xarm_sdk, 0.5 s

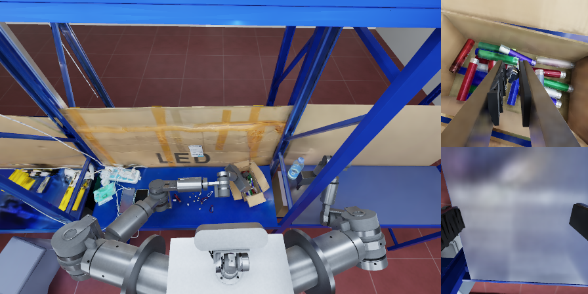R 408 -523 75, -2 1 -100, 2 -100 -1, 96. L 463 -168 87, 27 -52 -81, -88 -47 1, 11. Camera -128 36 1299, 57 -4 -82, -4 -100 1
right.set_servo_cartesian([408.0, -523.3, 74.7, -179.3, 1.1, 1.4])
right.set_gripper_position(850)
left.set_servo_cartesian([462.6, -167.9, 87.4, 179.5, -36.1, -61.7])
left.set_gripper_position(99)

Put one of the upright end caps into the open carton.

left.set_servo_cartesian([461.3, -168.2, 59.3, 179.5, -36.0, -61.8])
left.set_gripper_position(84)
